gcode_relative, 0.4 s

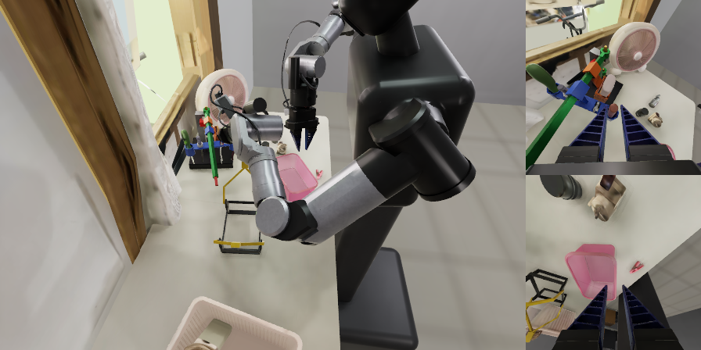R 165 -210 121, -5 26 -96, -87 -49 -9, 29. L 413 -160 213, 42 -72 -56, -75 -62 23, 26. Camera 215 637 828, 8 -70 -71, -99 -12 1

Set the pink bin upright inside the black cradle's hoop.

T1 G91 G1 X-0.2 Y5.0 Z-21.1 A0.4 B-0.1 C0.0 S29.7
T2 G91 G1 X0.0 Y0.0 Z0.0 A0.0 B0.0 C0.0 S27.0
